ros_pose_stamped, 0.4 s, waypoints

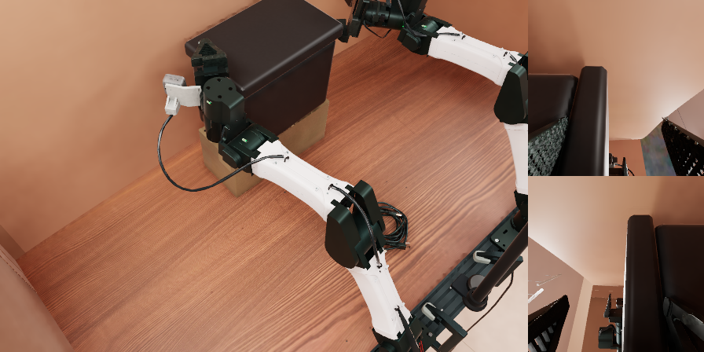R 607 -87 418, 71 69 10, 8 7 -99, 91. L 632 233 420, 87 -49 8, -7 4 100, 91. Camera -32 650 1090, 44 -38 -81, -65 -76 0
right_pose: {position: {x: 0.6072, y: -0.0872, z: 0.4184}, orientation: {x: -0.617, y: 0.259, z: -0.290, w: 0.684}}
right_gripper: {position: 0.0912}
left_pose: {position: {x: 0.6325, y: 0.2326, z: 0.4198}, orientation: {x: 0.585, y: 0.345, z: 0.371, w: 0.634}}
left_gripper: {position: 0.0912}

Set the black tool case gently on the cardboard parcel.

right_pose: {position: {x: 0.6125, y: -0.0899, z: 0.3875}, orientation: {x: -0.629, y: 0.284, z: -0.273, w: 0.670}}
left_pose: {position: {x: 0.6407, y: 0.2387, z: 0.3916}, orientation: {x: 0.593, y: 0.364, z: 0.358, w: 0.622}}
